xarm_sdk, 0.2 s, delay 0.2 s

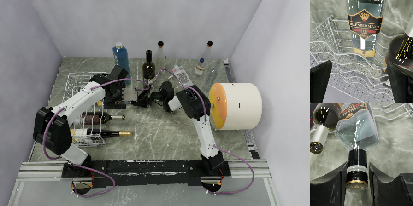R 361 72 48, -4 100 -1, 98 4 -21, 29. L 326 194 153, 41 3 -91, -91 -2 -41, 86. Camera -189 1 931, 52 -4 -85, -1 -100 4
right.set_servo_cartesian([360.9, 71.9, 48.4, -93.2, -78.1, 5.6])
right.set_gripper_position(288)
left.set_servo_cartesian([325.9, 194.3, 153.2, -155.6, 0.9, -88.1])
left.set_gripper_position(847)

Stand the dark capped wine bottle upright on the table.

right.set_servo_cartesian([364.0, 58.9, 79.5, -78.6, -81.5, -9.4])
right.set_gripper_position(0)
left.set_servo_cartesian([333.6, 183.0, 123.5, -158.7, -2.3, -87.4])
left.set_gripper_position(850)
